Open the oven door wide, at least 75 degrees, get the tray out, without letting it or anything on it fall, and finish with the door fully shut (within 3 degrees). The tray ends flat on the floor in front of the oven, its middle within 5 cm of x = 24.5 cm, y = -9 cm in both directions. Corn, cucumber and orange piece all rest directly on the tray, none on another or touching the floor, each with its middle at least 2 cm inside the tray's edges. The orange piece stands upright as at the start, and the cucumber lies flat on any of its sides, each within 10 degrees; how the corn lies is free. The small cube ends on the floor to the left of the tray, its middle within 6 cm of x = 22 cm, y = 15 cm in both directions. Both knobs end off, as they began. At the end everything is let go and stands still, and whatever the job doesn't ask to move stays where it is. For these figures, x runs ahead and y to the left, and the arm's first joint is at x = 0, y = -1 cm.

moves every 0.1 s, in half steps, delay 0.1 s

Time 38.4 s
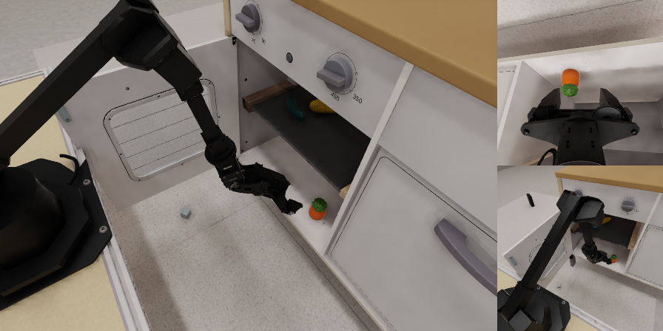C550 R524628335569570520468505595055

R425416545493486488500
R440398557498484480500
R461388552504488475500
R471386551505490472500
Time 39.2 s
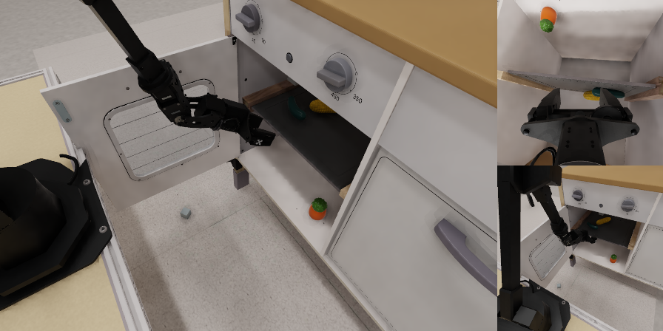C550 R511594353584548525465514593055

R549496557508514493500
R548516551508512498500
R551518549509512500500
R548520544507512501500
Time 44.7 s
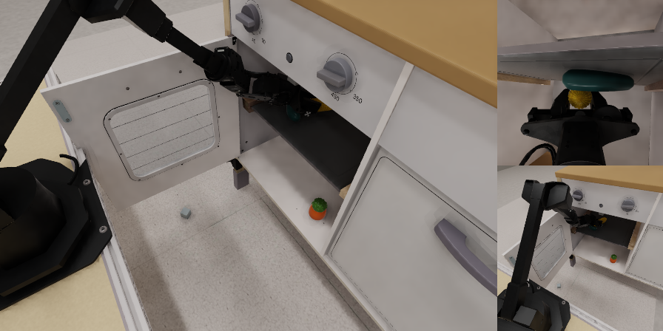C550 R534595371590542514480510597028

R444478467489492501500
R442478464491492500500
R438478464491490500500
R457482481496492500500
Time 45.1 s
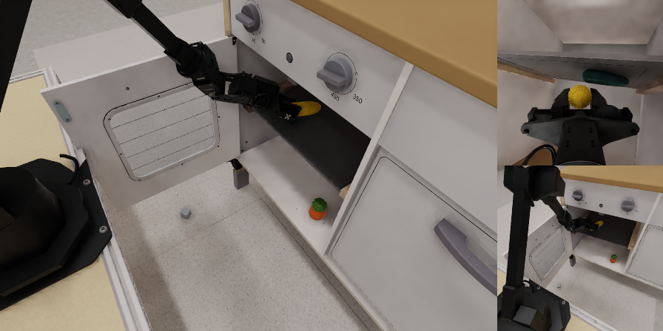C550 R522593363588545516473518595028

R459484480497492499500
R447484472496490500500
R437484462493488499500
R457484476497490499500
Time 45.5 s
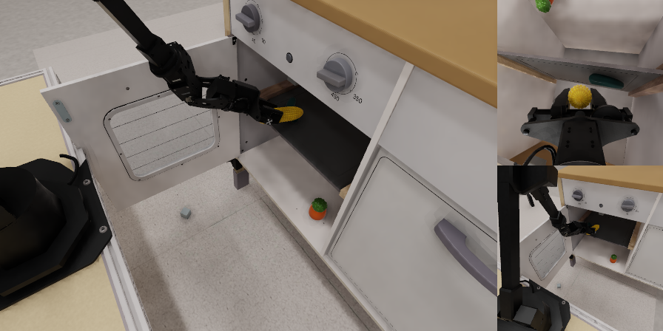C550 R513591357586547519467522592028

R457498474497490502500
R452506465497488502500
R443514457494488506500
R462508469496492505500
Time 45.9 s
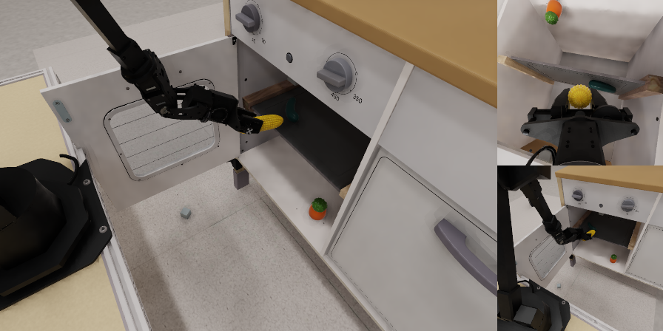C550 R503593350583550525459525588028

R483522478498496504500
R493540479499498505500
R490556474494498510500
R487566466492498514500
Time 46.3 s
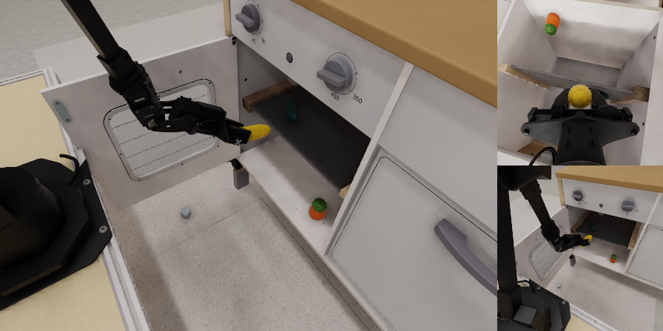C550 R499598347580554528454525585028

R502568476497500511500
R516574484501502511500
R523578487503504510500
R517554490503504505500
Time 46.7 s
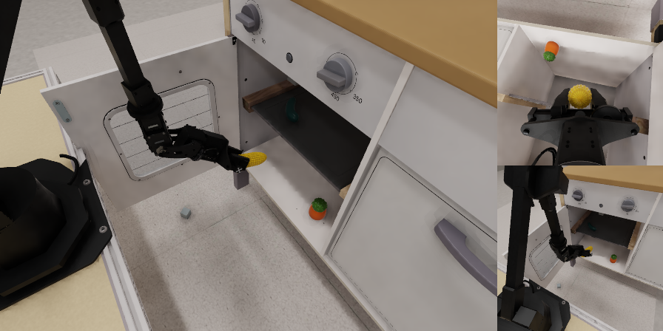C550 R501612344575560528452522585028

R522552494506502503500
R532558503512502500500
R539568501513504499500
R527550499510502501500
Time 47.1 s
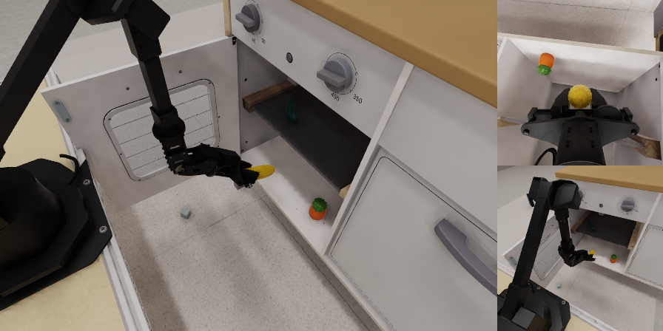C550 R505621345575559531452517586028

R534544504512502498500
R549542513517502493500
R556550517520500491500
R539536508515500494500
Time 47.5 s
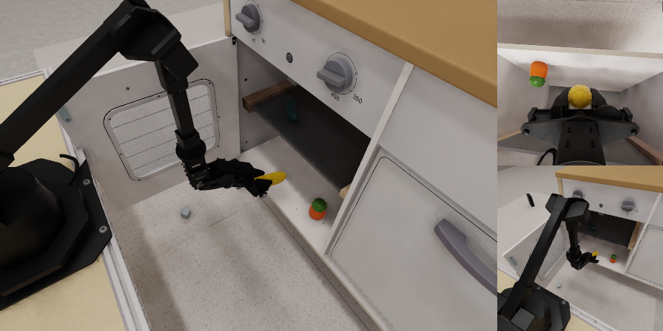C550 R514631348577552538451508587028

R539534508514500492500
R546534515515500489500
R546534515513500490500
R532528507510500494500
